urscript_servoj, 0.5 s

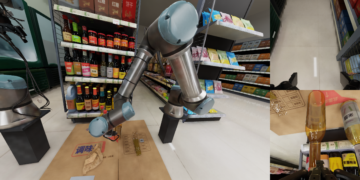R joints 184 -48 114 -126 -144 125, 57 -33 234, 83 -25 -50, 28 96 -2, 0. L joints 110 -114 107 -110 -99 -163, 369 713 717, 48 0 -88, 0 -100 0, 88. Camera -461 -25 641, 92 -23 -31, -21 -97 10
servoj([3.2031, -0.8328, 1.9911, -2.1906, -2.5200, 2.1846]) # right
rq_move(255) # right
servoj([1.9175, -1.9951, 1.8590, -1.9126, -1.7344, -2.8370]) # left
rq_move(0) # left

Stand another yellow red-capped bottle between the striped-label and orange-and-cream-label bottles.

servoj([3.2715, -0.8028, 1.8941, -2.0299, -2.4837, 2.2982]) # right
rq_move(137) # right
